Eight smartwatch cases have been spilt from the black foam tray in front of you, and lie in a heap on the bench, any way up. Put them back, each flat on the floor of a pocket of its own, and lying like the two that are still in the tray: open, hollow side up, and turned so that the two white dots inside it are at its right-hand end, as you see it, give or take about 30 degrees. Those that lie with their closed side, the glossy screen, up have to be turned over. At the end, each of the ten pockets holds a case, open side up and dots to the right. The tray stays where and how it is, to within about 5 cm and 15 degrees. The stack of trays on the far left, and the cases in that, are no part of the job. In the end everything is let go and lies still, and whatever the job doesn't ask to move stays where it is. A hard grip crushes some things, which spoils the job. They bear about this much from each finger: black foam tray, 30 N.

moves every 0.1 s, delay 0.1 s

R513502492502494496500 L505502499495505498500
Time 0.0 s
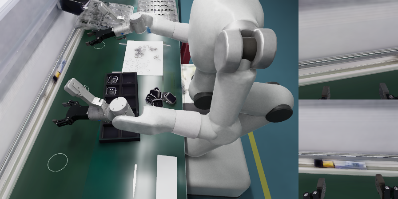C550 R424663481404527491491501600071e568658485 L419665371406529520520499598071e559658350

R526504485504489492500 L511504499491511496500
R523503489504491494500 L509503498492508497500
R523504488504490494500 L509504498492508497500
R529506484505488492500 L512505500491512496500
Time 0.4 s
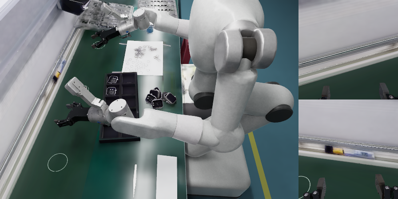C550 R433664475410537479477499597071e571656491 L423666372411536528533508594071e559656342

R522504489505491494500 L509503497492508497500
R523504488504490494500 L508503497492508497500
R529505484505488492500 L511503500491512496500
R523504489505491494500 L507502497492508498500
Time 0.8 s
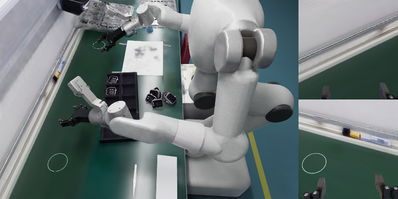C550 R444666470418548468462496592071e575654499 L428668371419545536548516586071e558652333

R523504488504490494500 L508502497492508498500
R529505484505488491500 L512504499490511496500
R522503489504491493500 L507501497492508497500
R522502488504490494500 L507501499493509497500
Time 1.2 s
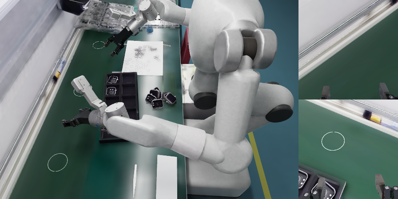C550 R453667465428557460449495586071e576650507 L431669370425553540558524578071e556647324

R529505485505488492500 L511504499491512496500
R522503488504491495500 L507503496492508498500
R522503488504490494500 L507502497492508498500
R529505484505487491500 L511504499490511496500
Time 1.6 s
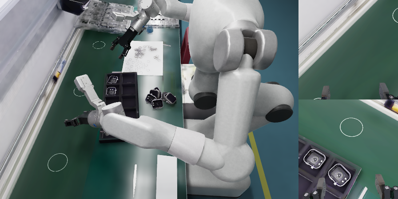C550 R463670459440566454436497577071e576645514 L435671370434561544570528566071e553642317

R520501490505490495500 L507501497492508497500
R521501489505490495500 L508502497492509497500
R528504485507487493500 L512505497490512496500
R518501490505491496500e488484518 L507502497493508498500
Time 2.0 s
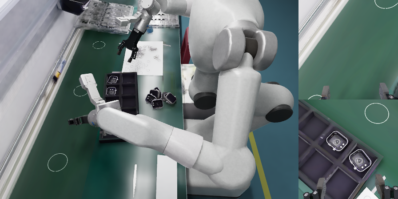C550 R472671454453573451426498567071e573641521 L439672370443569545579531553071e550636312

R516500492507491497500e485483518 L507502497492508498500
R522503489510487495500 L512505498489512496500
R523501487511484496495 L512503496488514495500
R519500490512485498495 L512503496488514495500
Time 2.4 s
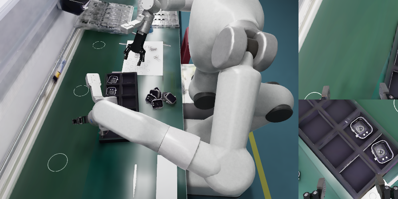C550 R483673449469583453414497551070e564633528 L445674369456579543589532533071e545630308

R519500490513485498500 L512503496488513496500
R519500489513485499500 L513504497488513495500
R517499490512485499500 L514504497488513494500
R518499490513485498500 L514503497487513495500
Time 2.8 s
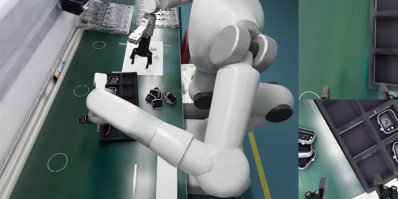C550 R493675444483591462405495530066e550623532 L451677368471589535596528510071e539623305

R514498493514486499500e429418510 L514504496487513495500e481478496
R511497497517486501500e427417496 L515504497488513494500e480477496
R514497497518484501500e427420482 L514503494487513494500
R516498496519481501500e429424469 L514504496487513494500
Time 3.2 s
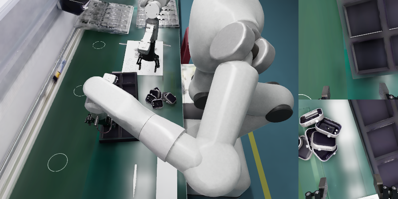C550 R502676439493596471401497514066e531604532 L458679366485596522597518487071e532617305

R507497500515487502500e451443473 L508502500493508497500
R502497499512489503500 L506501500494507498500
R505499495509489501500 L509503498492508497500e484476499
R510500493508490499500 L509502497492508496500
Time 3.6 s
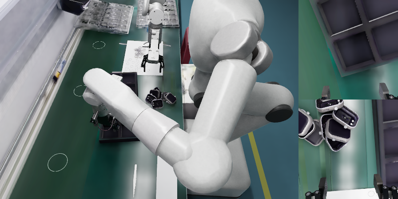C550 R507676438497599487400496496066e515588522 L463681366493599513596510473071e527613306

R505499496505494500500e483477479 L503499497495504498500
R502499496504495501500 L503500499496503499500
R503500497504495500500 L505501499496504498500e492486501
R506501496504495499500e488484480 L505501500496505498500
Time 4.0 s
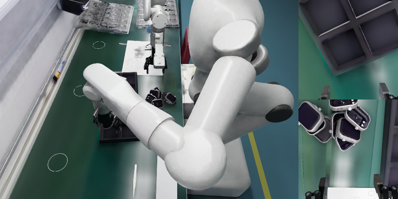C550 R509676436499600494401498488066e508581514 L465681365497600507594505467071e523607306

R506501497504495500500e488480479 L503500499496504499500
R503500497504494501500 L504501499496504498500
R504500496504495500500 L505501499496504498500
R503501497503497500500 L502500499497503499500
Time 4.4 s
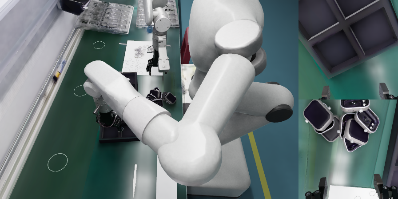C550 R512677435500600499402500481066e505576507 L467682364500600501592501461071e520603307

R501500498e496484488
Re499484491 Le498494500
R496499501 Le499495500
hold
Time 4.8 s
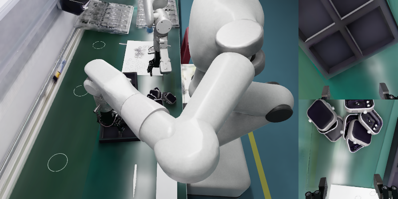C550 R512677435500600500402500480066e503573504 L467681364500600500592500460071e519601307

hold
hold
hold
hold
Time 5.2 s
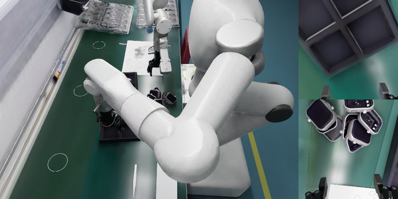C550 R513677435500600500402500480066e503573504 L467682364500600500592500460071e518600307

hold
hold
hold
R497503497500505497500 L499499485500498500500
R495507494501510495500 L498499470500496500500
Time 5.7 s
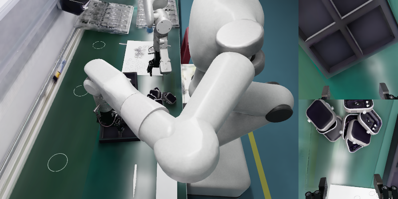C550 R512677435501600500402501483066e503573503 L467681363500600500592500461071e520599306

R495508493501510495500 L498499468500495500500
R497508493500510495500e495494486 L498499469500495500500e513485488
R496508493500511495500e495487483 L499499468500496500500e513484489
R490507496502510497500 L497497467500496501500
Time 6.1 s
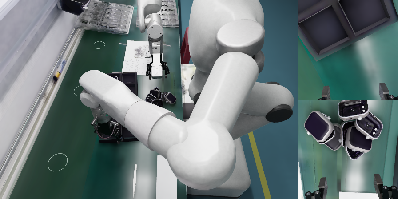C550 R511680432509600500400509499066e501574500 L466681350500600500594500467071e525596302

R494504497501505498500 L499499482
R496507495501508496500e497493486 L500500494
R496510492501514493500e495493482 Le497492501
R492506496501509497500 Le496490501
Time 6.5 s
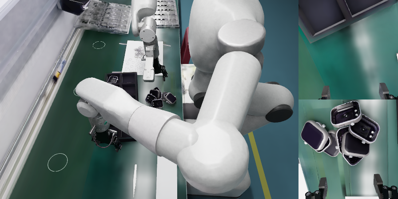C550 R509682429515599500402515510066e500572496 L466681345500600501595501469071e527594300

R494506496501507497500 L499499499
R496507495501509496500e497495485
R495508495501510496500e497494484
R495504498501505498500
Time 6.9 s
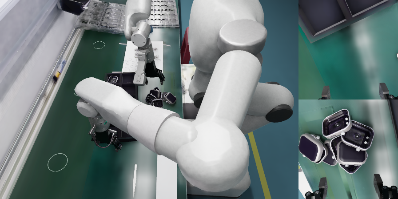C550 R507685427521598498406521525066e499571491 L466681345500600500595500469071e527592300

R497504498501504498500 Le495489502
R499505497501506497500 Le495488502
R499507497501507496500 L498498498
R498507497501507496500
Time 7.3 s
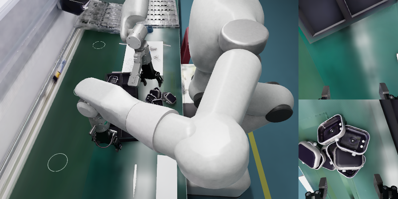C550 R505687426524597497409524533066e498572488 L466680345499600501595501469071e526590300

R499506498500506497500e498503495
R500503499
Le497493502
Le497494502
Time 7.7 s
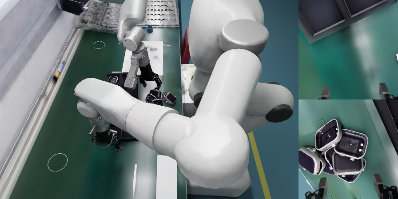C550 R505688425526596496411526538066e498572487 L466681345500600501595500469071e526589300

hold
hold
hold
hold
hold
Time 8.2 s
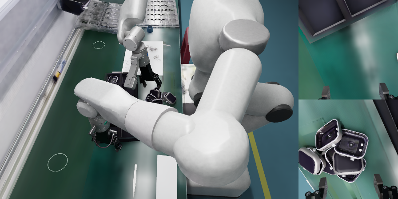C550 R505688425527596496411526538066e498573487 L466681345500600501595500469071e526588301

hold
R504512499502499498500
R508523498503499495500
R511525499503499496500
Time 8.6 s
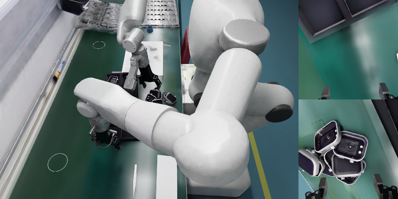C550 R506692424529596498412528538066e497575485 L466681345500600501595501469071e526588301

R509520500
R506514500e499517502
R505511501e499516505
R504506500499501499471
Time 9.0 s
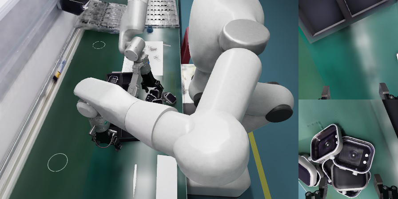C550 R508698425530595500412528538066e496581483 L466681345500600501595501469071e526588301

R502503500500500499471
R500501499500500500481
R500500499500500500486
R501500500500500500486
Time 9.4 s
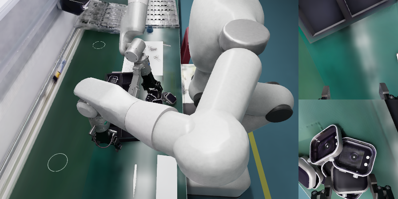C550 R508699425530595500412528538052e496582483 L466681345500600501595501469071e526588301

R501500500500500500486
R503495497
R504489493
R501480501497502499490
R497474510494504499490
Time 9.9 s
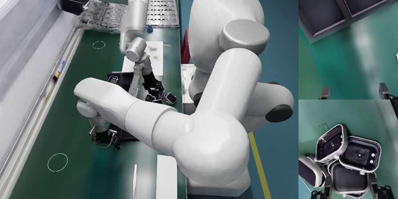C550 R510695423532595498413530538052e497581487 L466681345500600501595501469071e526588301

R493479519491507498490
R494486520490507498490
R496492519492507498490
R498496512496505499490
